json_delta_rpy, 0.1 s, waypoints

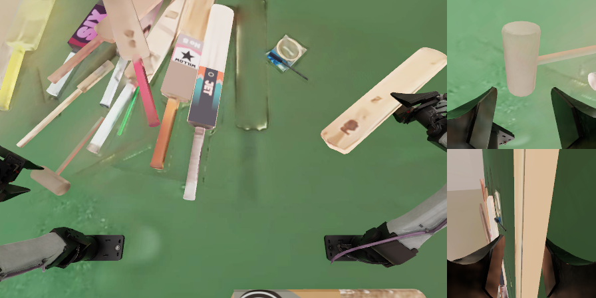R 490 -607 33, 91 30 -29, -24 -21 -95, 43. L 192 562 94, 23 5 -97, 86 -48 18, 67. Camera 61 3 731, 33 0 -95, 0 -100 0

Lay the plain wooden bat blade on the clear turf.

{"right": {"position": {"x": -0.8, "y": 0.2, "z": -3.6}, "rotation": {"roll": 0.1, "pitch": 0.7, "yaw": -0.5}, "grip": 0.50}, "left": {"position": {"x": 16.3, "y": 17.8, "z": -26.7}, "rotation": {"roll": -0.7, "pitch": 0.6, "yaw": -1.0}}}
